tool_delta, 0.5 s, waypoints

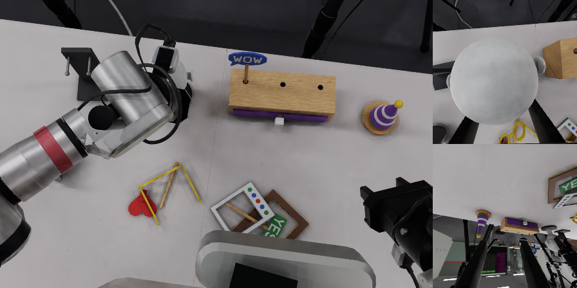R 293 764 112, -14 80 59, -97 1 -23, 53. L -105 835 292, 6 95 29, 98 0 -20, 73. Camera 934, 0 97 24, 100 0 0

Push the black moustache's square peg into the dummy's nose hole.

R500500500500500500501 L500500501500499500515
